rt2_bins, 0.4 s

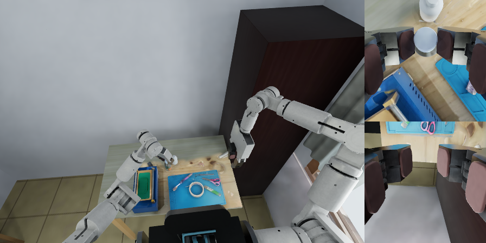R 445 -279 307, 2 2 -100, 100 0 2, 43. L 605 108 127, 23 -18 -96, -60 -80 0, 29. Camera -77 33 1257, 67 -4 -74, -10 -99 -3

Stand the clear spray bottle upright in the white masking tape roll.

0 128 128 128 128 128 128 148 127 125 142 127 128 127 183
